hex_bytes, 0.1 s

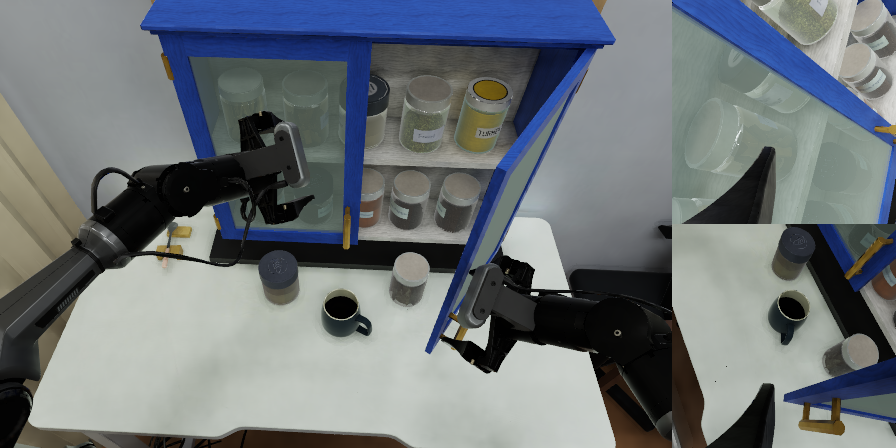R 186 580 308, -49 71 51, 45 -30 84, 100. L -56 475 487, 58 47 66, 24 68 -69, 99. Camera 965, 0 79 62, 100 0 0

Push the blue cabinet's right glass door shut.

89285B84B8078317C31BB800800800800800800000
